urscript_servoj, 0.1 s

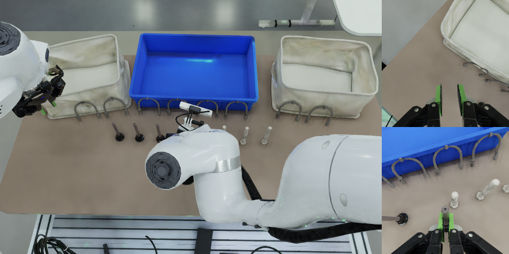R joints 65 5 -7 -128 -51 134 113, 396 19 79, 61 -14 -78, -28 -96 -5, 8. L joints -43 -36 31 -144 40 117 -78, 438 411 190, 26 26 -93, 71 -70 0, 27. Camera -1 0 853, 49 3 -87, 2 -100 -2
servoj([1.1262, 0.0899, -0.1296, -2.2324, -0.8929, 2.3311, 1.9743]) # right
rq_move(231) # right
servoj([-0.7449, -0.6334, 0.5362, -2.5129, 0.6935, 2.0385, -1.3591]) # left
rq_move(176) # left

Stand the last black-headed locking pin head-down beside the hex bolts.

servoj([1.1472, 0.1476, -0.1239, -2.1797, -0.9920, 2.2824, 2.0471]) # right
rq_move(254) # right
rq_move(177) # left
